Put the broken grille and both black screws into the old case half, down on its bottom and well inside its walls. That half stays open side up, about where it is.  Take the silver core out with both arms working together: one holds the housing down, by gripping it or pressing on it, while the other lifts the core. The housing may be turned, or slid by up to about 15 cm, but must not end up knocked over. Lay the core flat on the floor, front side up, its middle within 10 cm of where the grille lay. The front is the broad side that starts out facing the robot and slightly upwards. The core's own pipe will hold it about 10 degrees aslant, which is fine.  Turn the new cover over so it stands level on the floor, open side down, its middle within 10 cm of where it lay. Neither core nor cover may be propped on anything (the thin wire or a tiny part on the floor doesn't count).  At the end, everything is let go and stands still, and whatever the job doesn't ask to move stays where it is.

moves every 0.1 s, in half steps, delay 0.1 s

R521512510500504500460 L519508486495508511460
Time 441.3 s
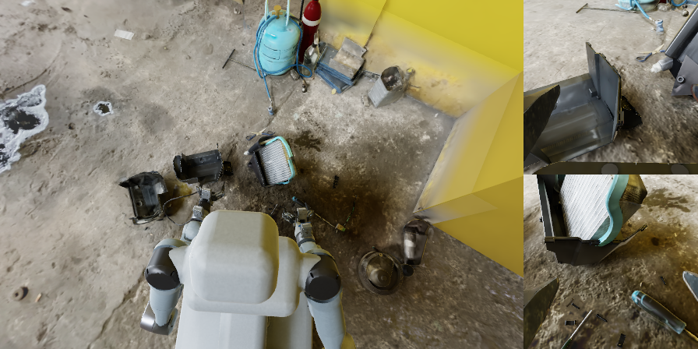C571 R542818324491556582600502509102e561745178 L441822357520530593598500479101e410762205

R542524520498508500460 L538516474490516521460
R574540537498512498460 L564522458483526532460e446482505
R593550548498516498478e522544546 L581528446478532542460e439482514
R607558552498518498489e525548554 L595526443478538544465
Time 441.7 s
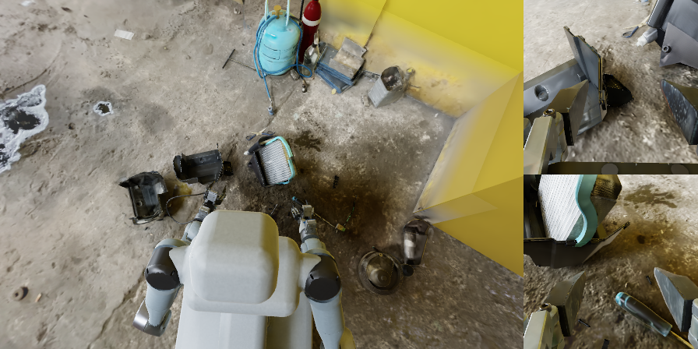C571 R555825330498558582600503501053e562750184 L451829349525548584590520462047e403761207

R612562554496518498500 L599524444478538540478
R612562554496518498500 L598522453479540538492
R612560554498518498500 L602520456479544536500
R612562554498520498500 L603522460479546534500
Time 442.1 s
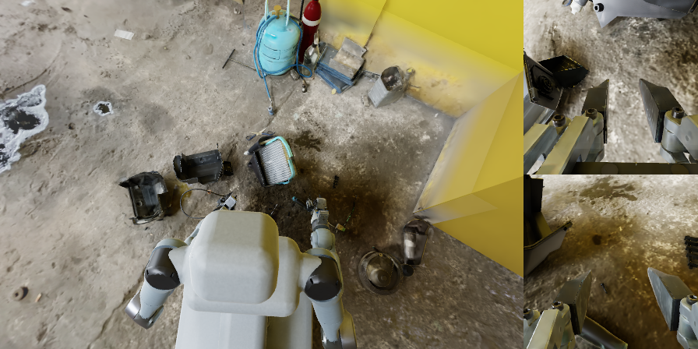C571 R574836339507559580599502490050e565759194 L467836338529568568570533437025e398762214

R612562554498520498500 L605520466481548530500
R612560554498518498500e519538579 L606522470481550528500e594558539
R614560554498518498500e522534584 L606528472478550526500e614558542
R595566551500516498500 L604530472476550524500
